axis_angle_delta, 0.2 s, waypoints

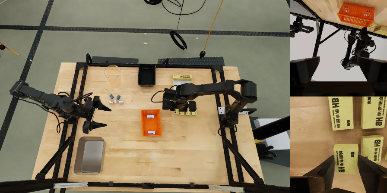R 44 -160 37, -5 3 -100, -4 -100 -3, 27. L -57 211 201, -15 -97 -21, 96 -10 -25, 80. Camera -295 25 1009, 40 0 -92, 2 -100 0

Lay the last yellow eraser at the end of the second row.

right position: 0.0 0.1 -0.3; rotation: 0.11 -0.01 0.99 0.4; gripper: 0.0
left position: 0.0 0.0 0.0; rotation: -0.47 -0.23 -0.85 0.1
